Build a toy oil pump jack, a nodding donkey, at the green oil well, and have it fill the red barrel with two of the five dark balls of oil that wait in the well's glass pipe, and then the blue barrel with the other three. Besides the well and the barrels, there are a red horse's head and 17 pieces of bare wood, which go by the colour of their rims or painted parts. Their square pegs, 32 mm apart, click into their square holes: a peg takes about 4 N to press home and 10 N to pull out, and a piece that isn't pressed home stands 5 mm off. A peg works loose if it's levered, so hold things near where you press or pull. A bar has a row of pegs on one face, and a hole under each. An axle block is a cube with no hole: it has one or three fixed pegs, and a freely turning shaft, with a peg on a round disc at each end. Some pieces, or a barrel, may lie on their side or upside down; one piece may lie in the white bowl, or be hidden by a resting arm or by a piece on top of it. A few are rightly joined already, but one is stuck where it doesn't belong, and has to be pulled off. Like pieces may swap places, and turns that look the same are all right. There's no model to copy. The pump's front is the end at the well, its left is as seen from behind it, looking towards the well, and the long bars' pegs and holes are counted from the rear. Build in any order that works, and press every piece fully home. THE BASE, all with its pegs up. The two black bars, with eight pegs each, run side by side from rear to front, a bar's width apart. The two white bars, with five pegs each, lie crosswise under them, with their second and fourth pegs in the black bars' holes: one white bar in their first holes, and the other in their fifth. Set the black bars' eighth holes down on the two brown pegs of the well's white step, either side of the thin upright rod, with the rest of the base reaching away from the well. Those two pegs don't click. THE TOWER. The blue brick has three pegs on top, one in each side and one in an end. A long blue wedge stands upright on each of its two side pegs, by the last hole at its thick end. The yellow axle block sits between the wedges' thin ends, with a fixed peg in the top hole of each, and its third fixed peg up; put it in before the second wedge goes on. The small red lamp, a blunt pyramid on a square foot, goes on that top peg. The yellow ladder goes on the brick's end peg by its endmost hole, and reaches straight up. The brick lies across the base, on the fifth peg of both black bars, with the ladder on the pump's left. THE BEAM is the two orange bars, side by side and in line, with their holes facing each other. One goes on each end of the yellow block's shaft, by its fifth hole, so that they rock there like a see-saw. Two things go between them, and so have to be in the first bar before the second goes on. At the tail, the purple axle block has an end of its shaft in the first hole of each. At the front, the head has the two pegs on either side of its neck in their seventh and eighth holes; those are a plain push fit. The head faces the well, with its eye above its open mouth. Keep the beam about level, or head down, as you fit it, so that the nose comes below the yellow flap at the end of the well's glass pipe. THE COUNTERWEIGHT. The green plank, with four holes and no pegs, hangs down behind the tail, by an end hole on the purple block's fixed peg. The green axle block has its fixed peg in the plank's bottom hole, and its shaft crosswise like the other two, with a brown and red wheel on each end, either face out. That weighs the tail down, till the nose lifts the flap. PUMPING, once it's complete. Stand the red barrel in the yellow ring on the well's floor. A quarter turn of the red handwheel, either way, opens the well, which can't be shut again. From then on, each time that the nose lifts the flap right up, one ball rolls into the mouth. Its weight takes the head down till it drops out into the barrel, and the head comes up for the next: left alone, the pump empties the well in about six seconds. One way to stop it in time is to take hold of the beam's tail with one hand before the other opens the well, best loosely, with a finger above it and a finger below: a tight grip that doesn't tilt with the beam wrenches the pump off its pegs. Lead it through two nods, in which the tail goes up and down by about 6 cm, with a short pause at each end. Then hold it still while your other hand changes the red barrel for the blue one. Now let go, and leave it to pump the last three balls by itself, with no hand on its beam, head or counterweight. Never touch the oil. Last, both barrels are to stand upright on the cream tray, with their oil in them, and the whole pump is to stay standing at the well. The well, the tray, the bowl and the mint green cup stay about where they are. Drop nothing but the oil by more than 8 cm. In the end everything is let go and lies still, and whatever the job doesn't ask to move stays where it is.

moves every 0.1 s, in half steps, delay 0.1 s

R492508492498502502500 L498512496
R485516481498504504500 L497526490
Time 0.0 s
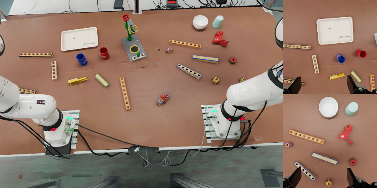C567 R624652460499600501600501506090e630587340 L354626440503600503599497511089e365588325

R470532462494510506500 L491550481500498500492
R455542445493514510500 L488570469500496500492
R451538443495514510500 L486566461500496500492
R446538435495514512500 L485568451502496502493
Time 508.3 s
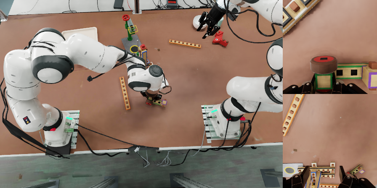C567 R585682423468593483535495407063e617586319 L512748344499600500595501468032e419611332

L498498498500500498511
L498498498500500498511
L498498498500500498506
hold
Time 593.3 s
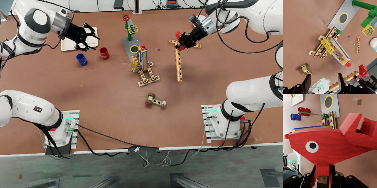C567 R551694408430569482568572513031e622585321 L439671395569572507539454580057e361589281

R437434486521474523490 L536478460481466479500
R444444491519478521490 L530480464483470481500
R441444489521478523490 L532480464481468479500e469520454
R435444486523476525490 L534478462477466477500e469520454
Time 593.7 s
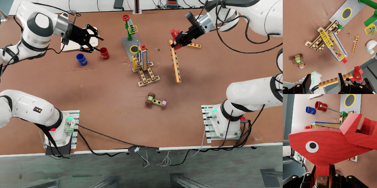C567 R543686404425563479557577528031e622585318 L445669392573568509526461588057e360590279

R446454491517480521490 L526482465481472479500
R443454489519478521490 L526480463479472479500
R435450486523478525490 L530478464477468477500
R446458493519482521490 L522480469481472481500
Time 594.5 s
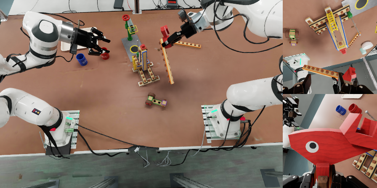C567 R526674396418549472529579554031e622585316 L457665386582556510501481598057e358591276

R435456486522482527490 L524480465473470478500
R442462493519486521490 L516482471479474481500
R437460488521484523490 L518482467477474481500
R431458486522482527490 L520482467473472478500
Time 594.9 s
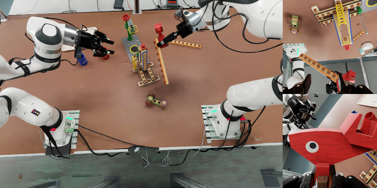C567 R519668391415542469514575565031e622586315 L464663383585551511491494599057e357591276

R440464493517486523490 L514484471477476481500
R434464490519486525490 L516484469475476481500
R428460490520484529490 L518482469471474478500
R438468496517488525490 L510486475475476483500
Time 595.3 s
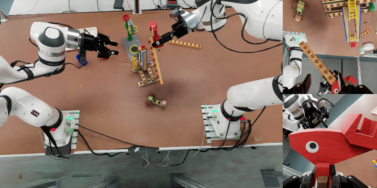C567 R511661386413536466499568574031e622586315 L469661380589545512483509598057e356591276

R434468496517488525490 L512488471475476483500
R432470498517488525490 L512488475473476482500
R434472500517488525490 L510488475475478483500
R436476502515490523490 L505492476477480485500
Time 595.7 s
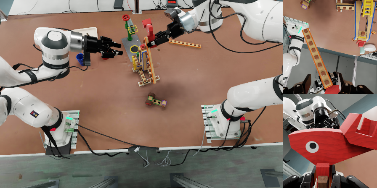C567 R504655382411529464486558580031e622586315 L475658376591539513477523595057e356592276

R441482509511492521490 L501494482479482485500
R447486513507494518490 L497496486483482487500
R453490515505496514490 L493500490484484491500
R457494518503496512490 L491502489486486493500
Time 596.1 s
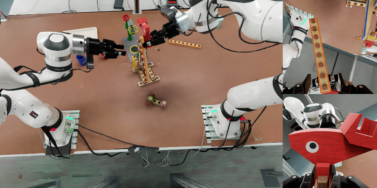C567 R498651379411524462477549584031e621586316 L479656374593534513475534591057e355592276

R463496520501498510490 L488502493488486493500
R463498520501498510490 L488502493490486493500
R463498520501498510490 L490504493490486493500
R461498518501498510490 L490504493488488495500
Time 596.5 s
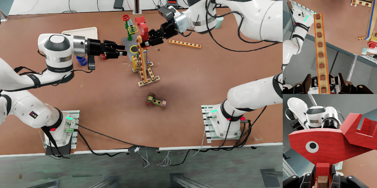C567 R496650378410521461474545585031e621586317 L480655373594532514474538589057e355592276

R463498518499498510490 L488506495490488495500e478506493
R469502522498498508490 L486508497492488498500
R473504524 L484508499494488498500
R475506525 L482506503494490498500
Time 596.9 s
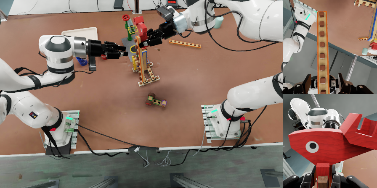C567 R494649377410519460471543586031e621586317 L481655371594531514474541587057e354592276

R477506525 L480506505496490498500
R477506525 L480506505496490498500
R479508523 L482506501496492498500
R485512519 L486502497
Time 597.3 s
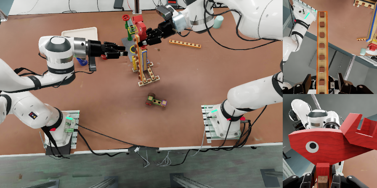C567 R493648378410518460470542586031e620586320 L480656372594531516471543586057e354592276

R491514514 L488498495
R495514510 L492494496
R500508504 L494492496
L496494496
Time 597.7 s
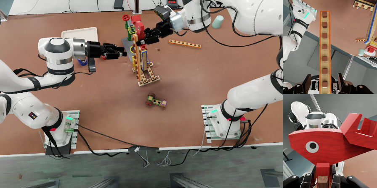C567 R491650380410516459470544584031e619586324 L479657372594531517470544585057e353592276

R504496496 L498496498
R504494496
R506496496
R506496496
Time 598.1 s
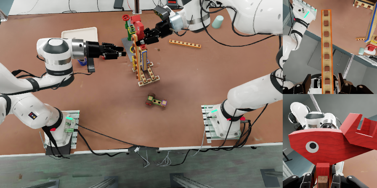C567 R490650380410516459470544584031e619586325 L479656372594530517470543585057e352593275

R506496496
R506498496
R506498496
R506500496
R506502496
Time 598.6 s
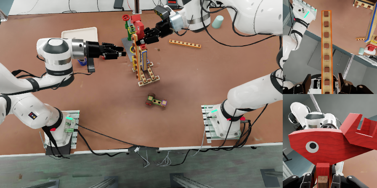C567 R490649381410516459470544585031e619586325 L479656372594530517470543585057e352593275

R506504496
R504504498
hold
hold
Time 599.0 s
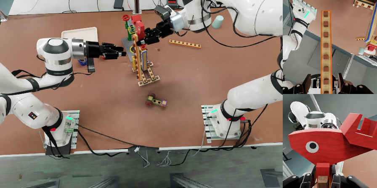C567 R491649380410517460470543585031e619586324 L479656372594530517470543585057e352593275

hold
hold
hold
L508504502
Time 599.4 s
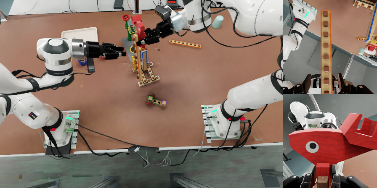C567 R491649380410517460470544585031e619586323 L479656372594530517470543585057e352593275

L516506503
L530512508
L543518513500498498500
L553520519
L555522523
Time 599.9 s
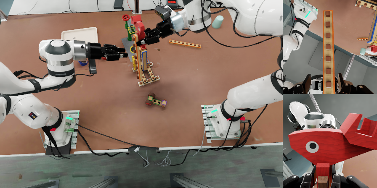C567 R491649380410517460470544585031e619586323 L481657370594529517471544585057e353592276

L549520527
L542516531
L534512530
L530508528
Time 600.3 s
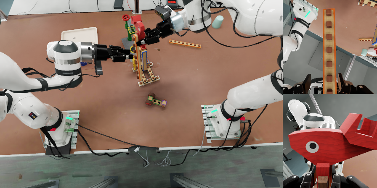C567 R491649380410517460470544585031e619586323 L488659371594529516472544585057e358589281

L527508526
L525506523
L525506523
L521506523
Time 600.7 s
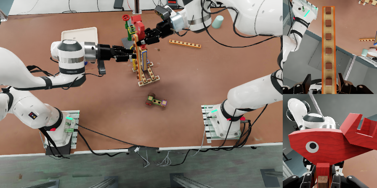C567 R491649380410517460470544585031e619586323 L491660371594529516471544585057e361588284

L517506523
L513504523
L509504523
L507502520
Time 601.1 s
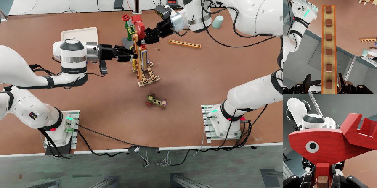C567 R491649380410517460470544585031e619586323 L492661372594529516471545585057e362588285

L507502520
L507502518
L507502516
L505502512
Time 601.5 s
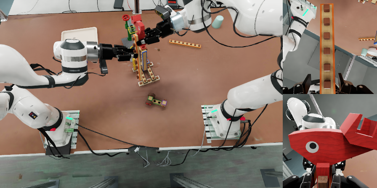C567 R491649380410517460470544585031e619586323 L493661373594529517471544585057e363588286

L504502506
hold
hold
L498498498
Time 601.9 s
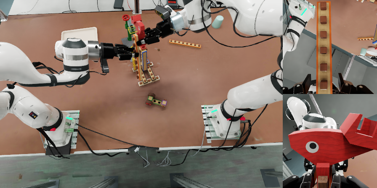C567 R491649380410517460470544585031e619586323 L494661375594529518470544585057e365587287

L498498498
L496498498
L496498498
L496498498
L496498498
L496498498
L496498498
L496498498500500500460
L498498498500500500460
L498498498500500500460
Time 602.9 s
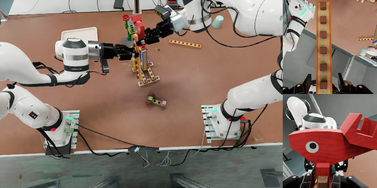C567 R491649380410517460470544585031e619586323 L494661375594530518470544585048e365587287

L498496498500500500460
L496498498500500500469
L496498498500500500469
L496498498500500500469
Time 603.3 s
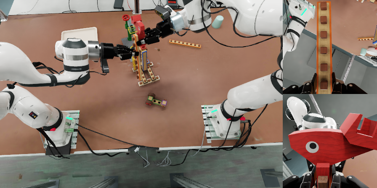C567 R491649380410517460470544585031e619586323 L494661375594529518470543585031e365587287

L496498498
L496498498
L496498498
L496498498
L498498498
L498498498
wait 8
R502502500500500500527
R502502500500500500527
R502502500500500500527
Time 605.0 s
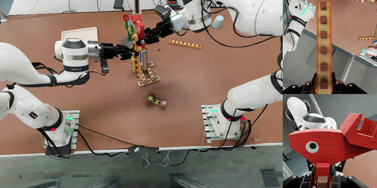C567 R491649380410517460470544585035e619586323 L493661375594529518470543585031e364587287

R502502500500500500520
R502504500502502498506 L502496500
L504494500
L504496500
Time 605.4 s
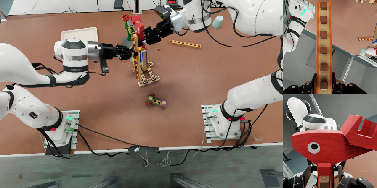C567 R491649380410517460470544585058e619586323 L493661374594530518470544585031e364587287

L504498500
L504498500
hold
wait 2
R506498502
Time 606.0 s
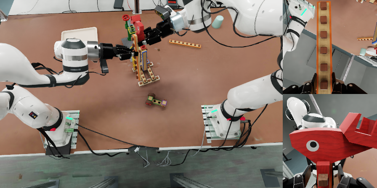C567 R491649380410517460471544585058e619586323 L493661374594530518470544585031e364587287

R514496503500500500500
R531492512
R549488519
R566480528502498500500
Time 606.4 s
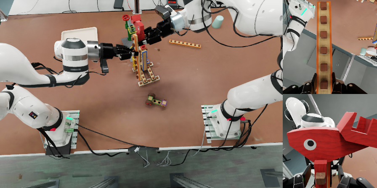C567 R492649382410517461472544585058e620586323 L493661374594529518470543585031e364587287

R580476531504496500500
R578466541512494503491
R573458548518494503491
R556462539518494503492
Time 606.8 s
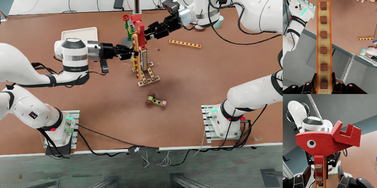C567 R501647389409517462472542586054e621586323 L493661374594529518470543585031e364587287

R545462547522494503490
R541464556528492504491
R535470550526490504490
R533500554526490506500
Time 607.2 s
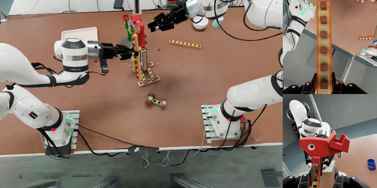C567 R508642397409520464471532590040e622585323 L493661374594529518470543585031e364587287

R531532558524490505500
R523568549520490505500
R517590547514490505500
R512600543510490505500
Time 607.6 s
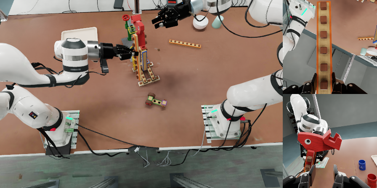C567 R513644404409523466470521593040e623586326 L493661374594529518470543585031e364587287

R508606539510492505500
R508606537510492503500
R508604535510492503500
R510602535510492503500
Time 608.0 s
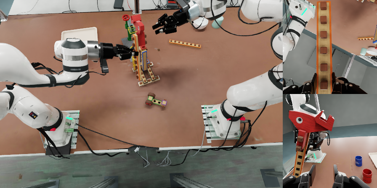C567 R514659408409523465468516593040e622587336 L493661374594529518470543585031e364587287

R510602535512492503500
R510602535512494503500
R510602537512494503500
R508602537510492503500
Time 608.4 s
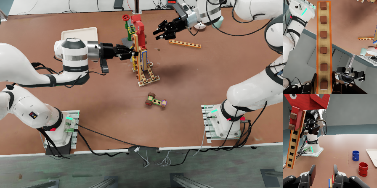C567 R516674412409524466468511594040e621590346 L493661374594529518470544585031e364587287

R508598535510492503500
R504574530508492502500
R502568526508494502500
R503560524508494502500
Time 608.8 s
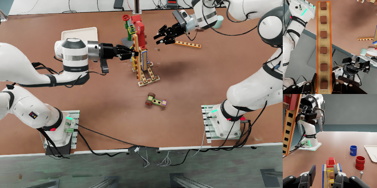C567 R518686415409525466467507594040e621593355 L493661374594530518470544585031e364587287

R503556520508494502500
R503552518506492502500
R503548516504492502500
R501540516504494500500
